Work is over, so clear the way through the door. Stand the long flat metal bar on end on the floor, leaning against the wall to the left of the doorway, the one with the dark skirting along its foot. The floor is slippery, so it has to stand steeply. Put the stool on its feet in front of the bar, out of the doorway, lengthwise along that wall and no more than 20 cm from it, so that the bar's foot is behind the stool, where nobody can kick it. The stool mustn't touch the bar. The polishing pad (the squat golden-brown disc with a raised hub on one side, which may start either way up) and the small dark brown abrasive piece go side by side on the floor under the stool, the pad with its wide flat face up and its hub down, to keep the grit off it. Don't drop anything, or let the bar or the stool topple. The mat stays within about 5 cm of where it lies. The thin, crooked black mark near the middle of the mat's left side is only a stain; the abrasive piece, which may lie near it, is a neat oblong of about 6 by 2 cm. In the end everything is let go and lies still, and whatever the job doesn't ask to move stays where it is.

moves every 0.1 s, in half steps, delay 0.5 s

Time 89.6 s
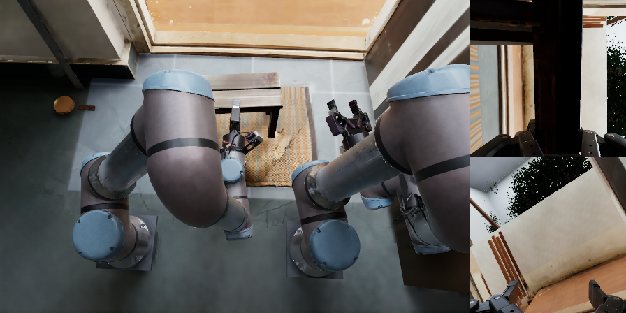C571 R578705368477494597586546524087 L501738383507500600501400500049

L316490596
L298488583
L281488568500496500490
L252486556501494498490
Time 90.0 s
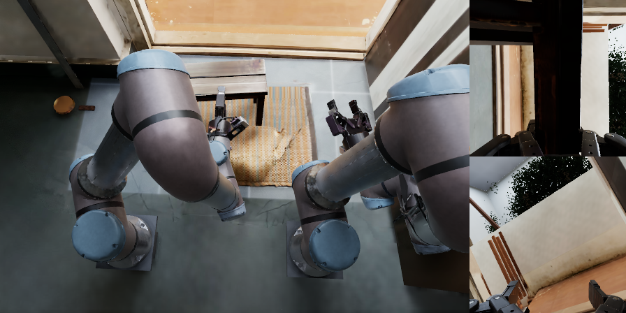C571 R578705368477494597586546524087 L487737397506500600500400500049

L298488538
L285488519
L280486498501496498490
L265486479501494498490
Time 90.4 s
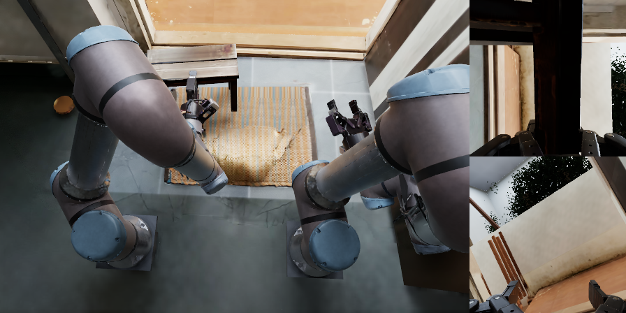C571 R578705368477494597586546524087 L463736410504500600501400500049

L258486461
L267486443
L290486429500494500490
L317486423
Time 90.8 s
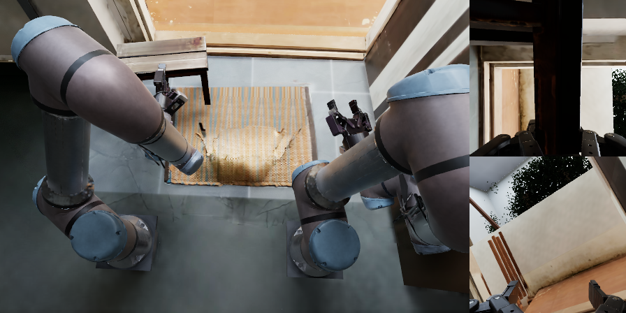C571 R578705368477494597586546524087 L436735416502500600500400500049

L348488425
L381490434
L416492449
L447494467
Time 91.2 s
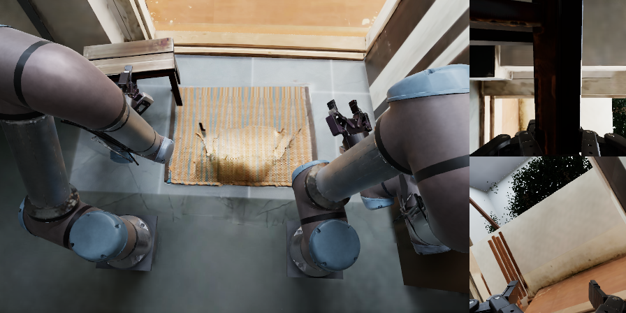C571 R578705368477494597586546524087 L408733413499501600500400501049

L471494481
L487494491
L493496496
L498496499
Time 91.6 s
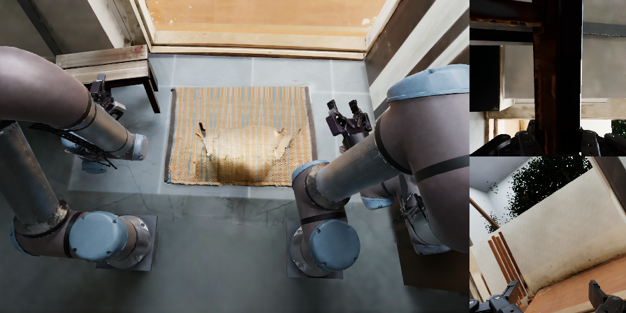C571 R578705368477494597586546524087 L388732404498501600500400501049

hold
L499496502
L499496502
L499496502
